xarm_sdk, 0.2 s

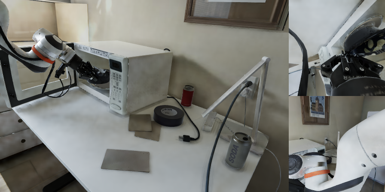R 637 340 147, 65 -36 -67, 71 59 37, 14. Camera 58 -508 479, 71 59 -39, 66 -75 7
arm.set_servo_cartesian([637.1, 339.6, 147.2, 150.8, 39.8, 110.0])
arm.set_gripper_position(131)

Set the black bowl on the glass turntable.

arm.set_servo_cartesian([677.1, 344.7, 140.5, 151.0, 39.2, 109.5])
arm.set_gripper_position(0)
